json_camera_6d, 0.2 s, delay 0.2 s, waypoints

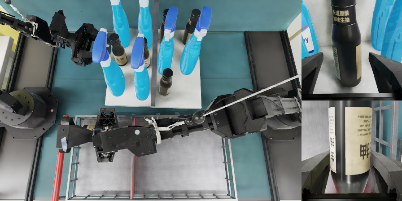R -151 105 580, -30 9 95, 2 -99 10, 41. L -166 -189 635, 98 20 -5, -20 95 -23, 58. Camera 688, 0 -28 -96
{"right": {"position": [-0.151, 0.105, 0.580], "rotation": [-0.955, -0.052, -0.292, 0.023, -0.995, 0.100], "gripper": 0.041}, "left": {"position": [-0.166, -0.189, 0.635], "rotation": [-0.004, -0.233, -0.973, -0.203, 0.952, -0.227], "gripper": 0.058}}

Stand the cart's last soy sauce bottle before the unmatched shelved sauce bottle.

{"right": {"position": [-0.155, 0.095, 0.538], "rotation": [-0.942, -0.055, -0.330, 0.022, -0.994, 0.103], "gripper": 0.000}, "left": {"position": [-0.166, -0.185, 0.635], "rotation": [0.001, -0.248, -0.969, -0.215, 0.946, -0.242], "gripper": 0.058}}
